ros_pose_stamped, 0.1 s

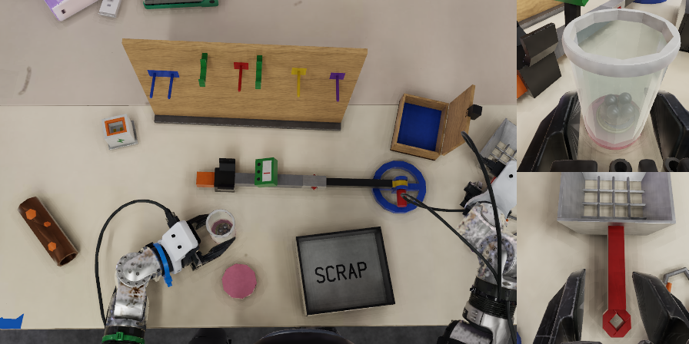R 312 -361 47, 53 -40 -74, -61 -79 -1, 35. L 254 95 26, 49 -82 -29, -86 -51 -1, 46. Camera 72 33 959, 29 0 -96, 0 -100 0
right_pose: {position: {x: 0.3115, y: -0.3614, z: 0.0474}, orientation: {x: 0.882, y: -0.305, z: 0.341, w: 0.110}}
right_gripper: {position: 0.0351}
left_pose: {position: {x: 0.2540, y: 0.0946, z: 0.0258}, orientation: {x: 0.697, y: -0.398, z: 0.520, w: 0.291}}
left_gripper: {position: 0.0457}

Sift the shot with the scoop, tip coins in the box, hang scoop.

right_pose: {position: {x: 0.3096, y: -0.3655, z: 0.0472}, orientation: {x: 0.879, y: -0.311, z: 0.341, w: 0.117}}
right_gripper: {position: 0.0344}
left_gripper: {position: 0.0009}
